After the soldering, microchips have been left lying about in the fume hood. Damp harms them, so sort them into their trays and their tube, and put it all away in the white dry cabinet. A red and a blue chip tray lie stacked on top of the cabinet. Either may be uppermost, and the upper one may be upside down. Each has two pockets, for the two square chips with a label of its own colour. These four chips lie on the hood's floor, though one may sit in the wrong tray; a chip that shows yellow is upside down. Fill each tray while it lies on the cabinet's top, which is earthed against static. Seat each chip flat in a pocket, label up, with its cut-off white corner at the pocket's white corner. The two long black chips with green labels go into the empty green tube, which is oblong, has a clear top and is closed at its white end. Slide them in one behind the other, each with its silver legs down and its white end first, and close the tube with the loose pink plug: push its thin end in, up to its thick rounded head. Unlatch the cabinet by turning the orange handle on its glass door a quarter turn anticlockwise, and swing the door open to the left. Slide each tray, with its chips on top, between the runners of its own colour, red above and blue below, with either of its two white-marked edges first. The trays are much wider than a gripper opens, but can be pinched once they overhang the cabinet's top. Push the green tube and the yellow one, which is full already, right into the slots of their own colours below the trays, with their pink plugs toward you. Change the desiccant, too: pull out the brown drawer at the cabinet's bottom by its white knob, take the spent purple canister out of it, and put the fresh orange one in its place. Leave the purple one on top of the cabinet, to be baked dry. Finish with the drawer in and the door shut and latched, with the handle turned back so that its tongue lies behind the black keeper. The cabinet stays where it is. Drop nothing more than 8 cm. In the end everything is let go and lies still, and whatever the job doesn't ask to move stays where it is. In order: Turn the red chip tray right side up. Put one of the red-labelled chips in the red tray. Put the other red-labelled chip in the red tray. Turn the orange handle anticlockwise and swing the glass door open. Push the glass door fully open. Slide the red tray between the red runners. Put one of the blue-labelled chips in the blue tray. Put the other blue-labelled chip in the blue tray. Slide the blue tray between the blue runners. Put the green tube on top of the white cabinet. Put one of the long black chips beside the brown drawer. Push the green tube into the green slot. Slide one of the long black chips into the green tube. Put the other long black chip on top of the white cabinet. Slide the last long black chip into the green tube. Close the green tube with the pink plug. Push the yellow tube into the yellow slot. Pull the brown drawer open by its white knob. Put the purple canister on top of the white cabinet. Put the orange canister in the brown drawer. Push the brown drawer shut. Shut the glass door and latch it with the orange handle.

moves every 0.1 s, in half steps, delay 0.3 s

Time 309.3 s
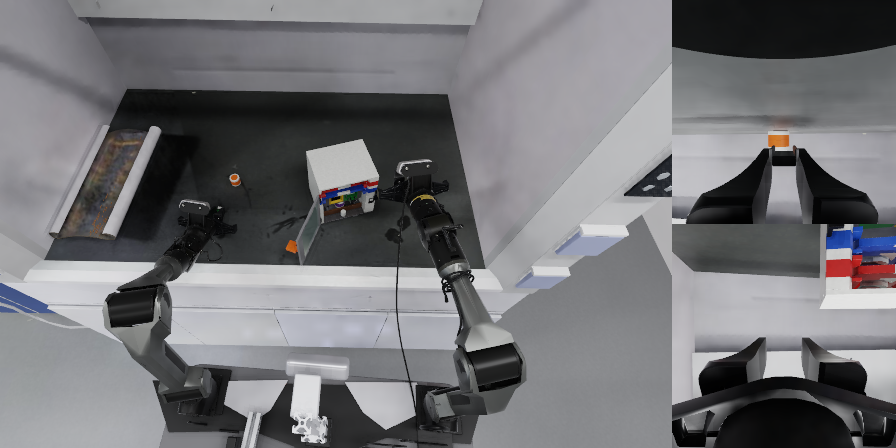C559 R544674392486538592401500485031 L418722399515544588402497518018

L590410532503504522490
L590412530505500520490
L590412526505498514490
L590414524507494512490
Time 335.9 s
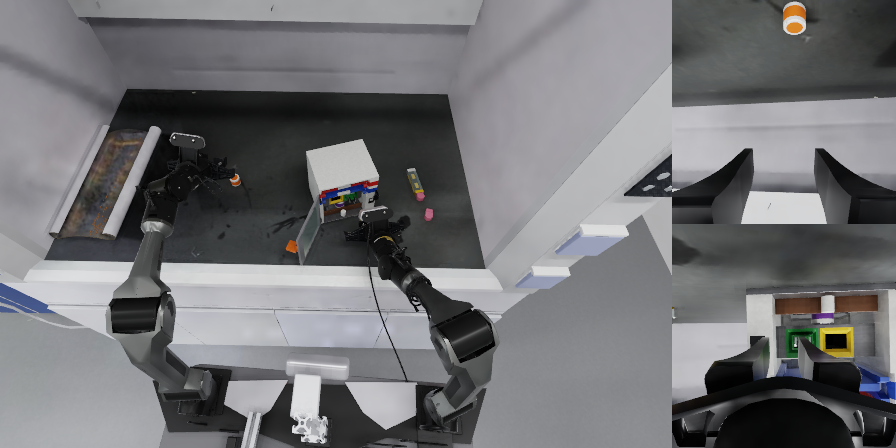C559 R526715386479541588403497478028 L423683410515553583402500518046

R589500510504522496506
R589496514506522494500
R561500510504516496500
R561504514502516494500
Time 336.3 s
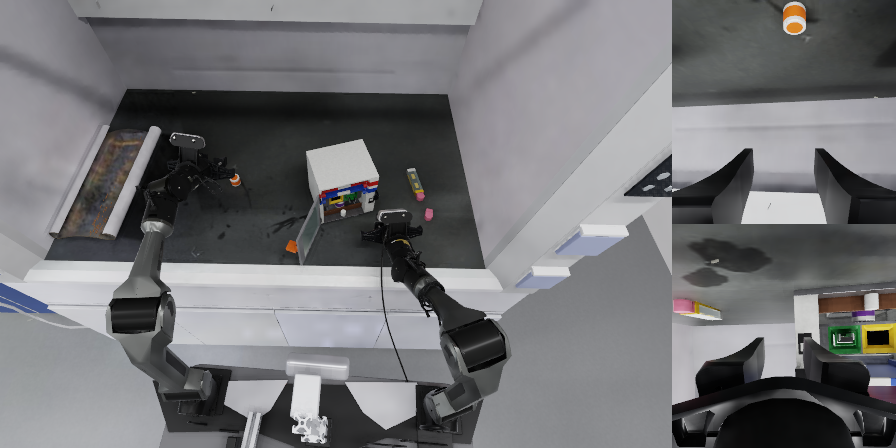C559 R540714386490541591401496490037 L423683410515553583402500518046

R569508517502518494500
R586508520501522492500
R561508518502516494500
R555512520500514496500
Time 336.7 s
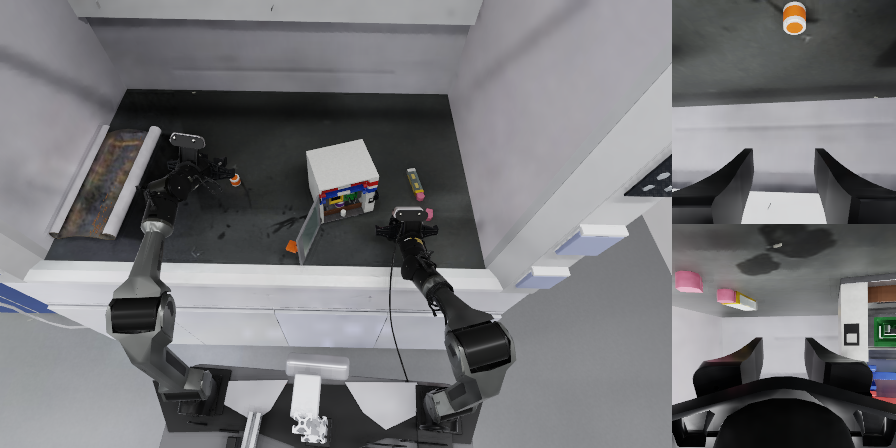C559 R551712388500538592400498500037 L423683410515553583402500518046

R550516525498514498500
R550518527498514498500
R546516523498514498500
R538516522498510498500
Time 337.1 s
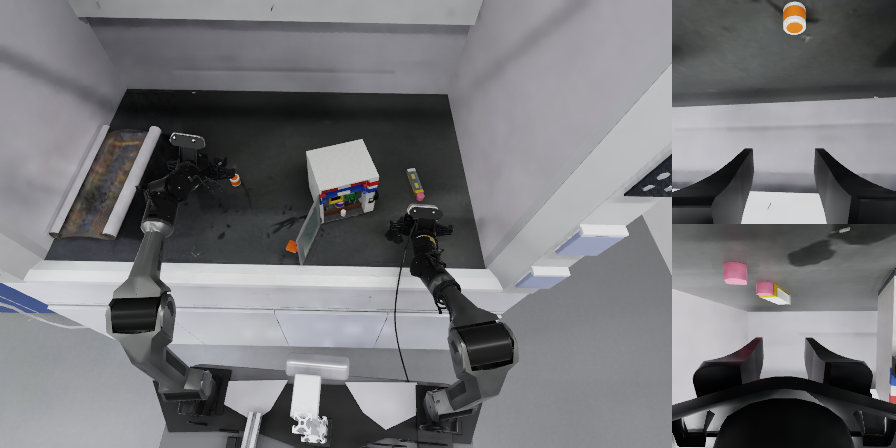C559 R562711390509537593401500510037 L423683410515553583402500518046

R527514518498508496500
R521514519498506498500
R519514517498506498500
R519514517
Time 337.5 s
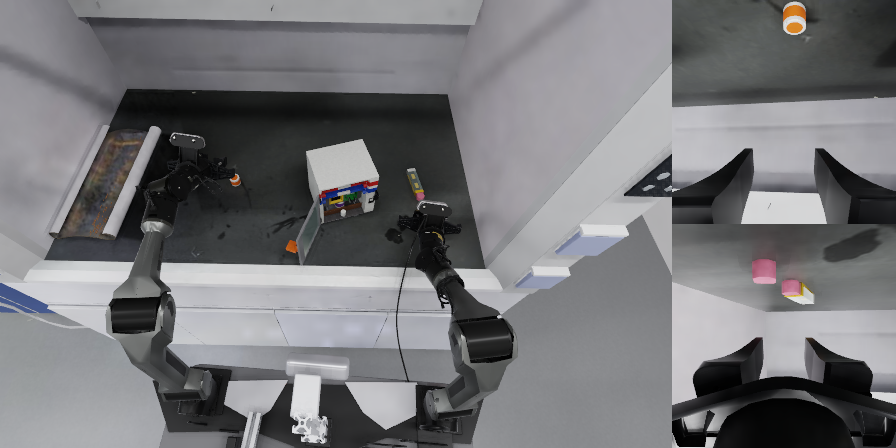C559 R568711392516536592401499517037 L423683410515553583402500518046

R519514517498506498500
R517514517
R513514515498504498500
R509514513
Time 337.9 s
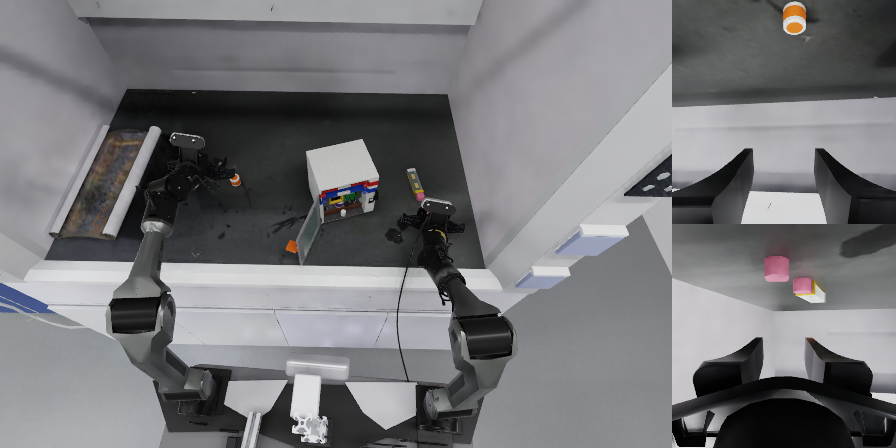C559 R571711393519536591402499520037 L423683410515553583402500518046

R505514512
R503514512
R501514510
R501514510
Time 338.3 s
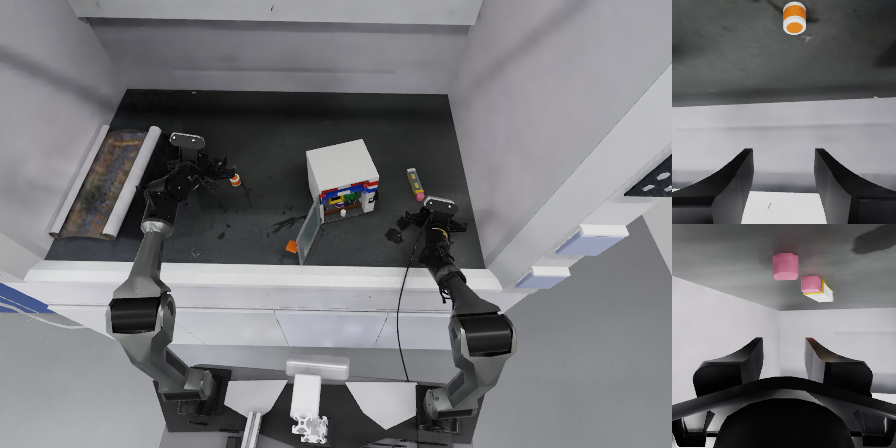C559 R573711394520536591403499522037 L423683410515553583402500518046

R501512508
R500506506
hold
hold
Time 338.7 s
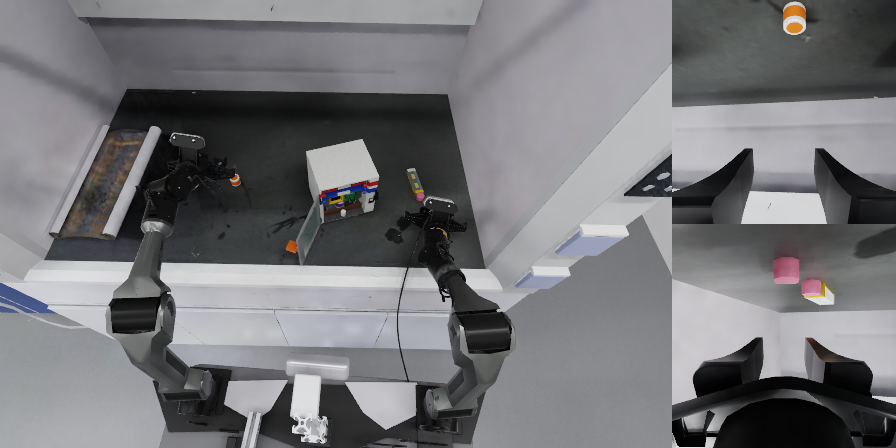C559 R573713394521537591403499522037 L423683410515553583402500518046

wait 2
R496508504
R496516506
R496532506
R496542504
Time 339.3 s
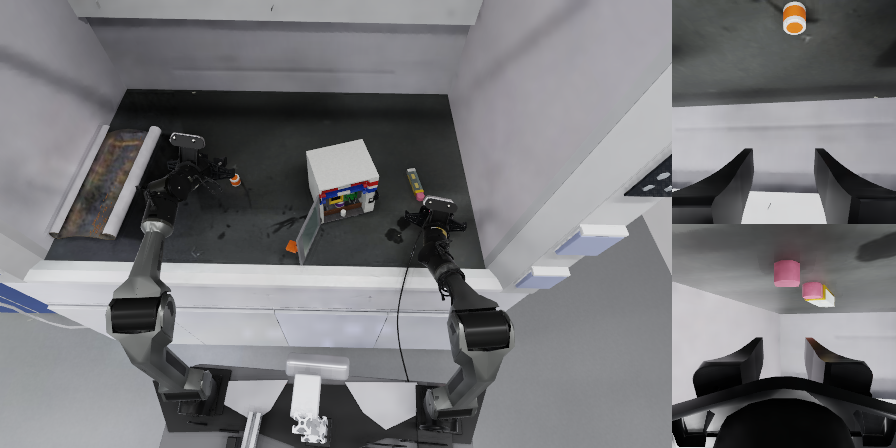C559 R573714395521537591403500522037 L423683410515553583402500518046

R496534500
R496536496
R496536494
R496536494
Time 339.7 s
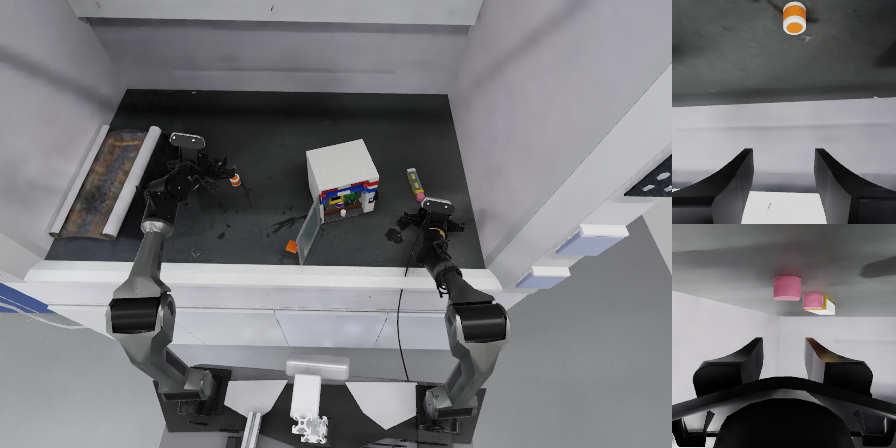C559 R573718397521536591402501522037 L423683410515553583402500518046

R495530492
R495524492
R496522494
R494522494
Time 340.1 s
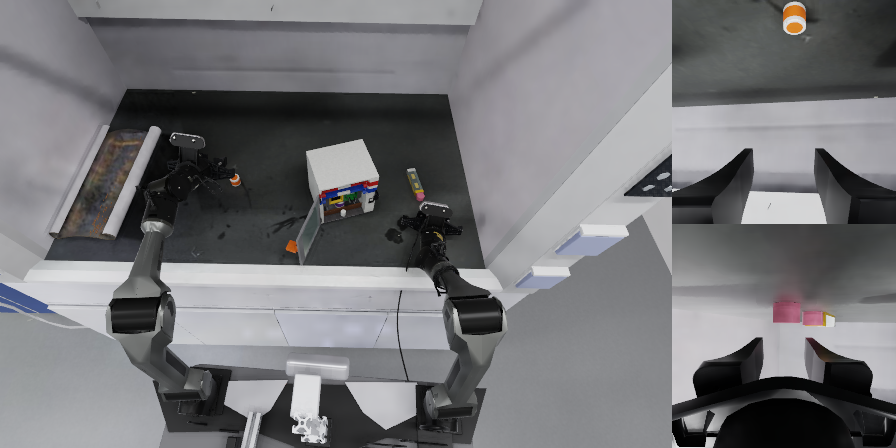C559 R573723397521537591402501522037 L423683410515553583402500518046

R493522492
R495520492
R495518492
R495512492
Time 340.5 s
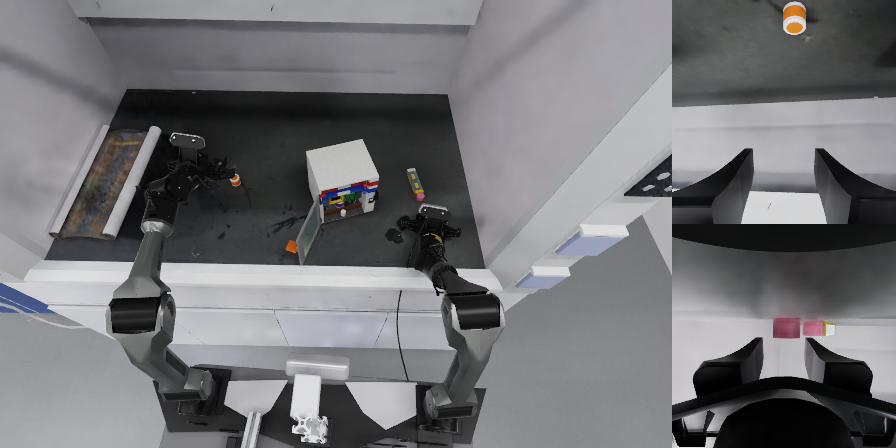C559 R573726397521537591403501522037 L423683410515553583402500518046

R495508492
R495506492
R495506492
R495506492
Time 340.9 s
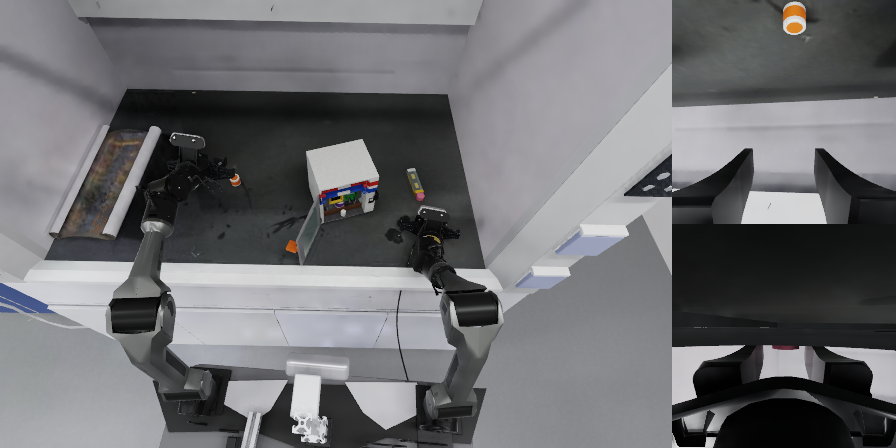C559 R573727397521537591402501522037 L423683410515553583402500518046

R496504494
R498502496
hold
hold
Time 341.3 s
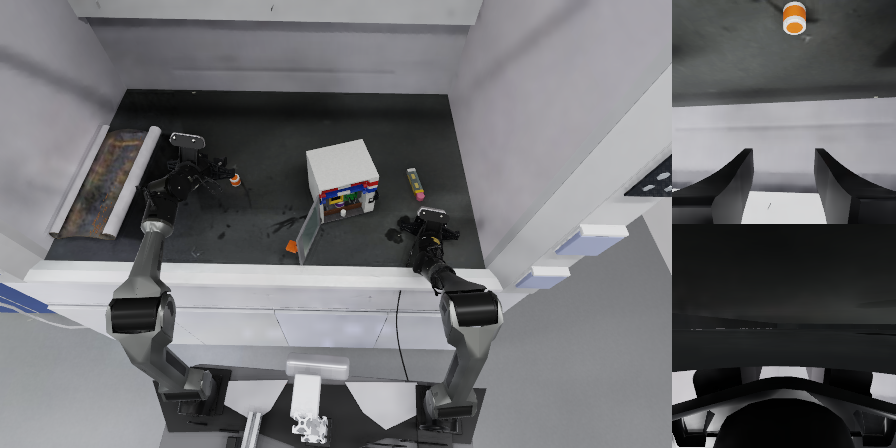C559 R573728396521537590403501522037 L423683410515553583402500518046

hold
hold
R500498500500500502463
R500498500500500502463
